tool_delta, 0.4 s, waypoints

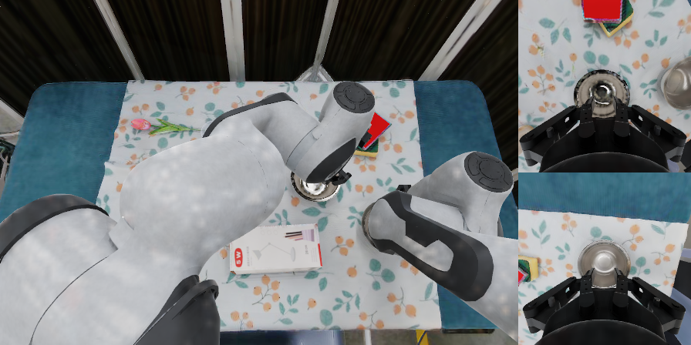R 329 755 177, -1 100 0, 0 0 -100, 40. L 162 763 305, 1 100 -1, 71 -2 -70, 38. Camera 843, 1 93 37, 100 -1 0

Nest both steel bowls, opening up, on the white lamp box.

R503498502499501499501 L500496495502499498501
